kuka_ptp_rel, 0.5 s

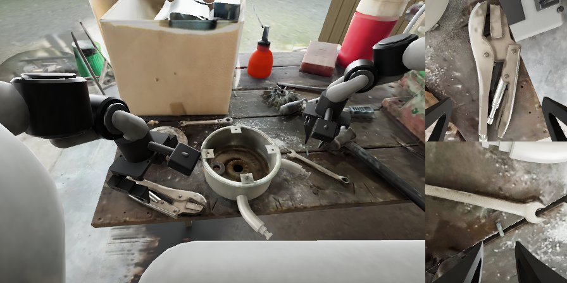R joints -84 48 -90 -78 -8 -43 -62, 455 -212 48, -13 6 -99, 46 89 -1, 31. L joints -71 92 -80 -147 -2 22 -64, 307 175 87, -3 -14 -99, -94 34 -2, 89. Torso joints 704. Base. Camera 63 61 452, 70 0 -72, 0 -100 0

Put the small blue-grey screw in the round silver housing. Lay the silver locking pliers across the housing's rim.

R: PTP_REL {A1 0.00, A2 -0.06, A3 0.00, A4 0.00, A5 -0.03, A6 0.16, A7 0.14}
R: GRIP(31.2)
L: PTP_REL {A1 -1.21, A2 -0.30, A3 -2.02, A4 0.66, A5 0.17, A6 -0.31, A7 0.11}
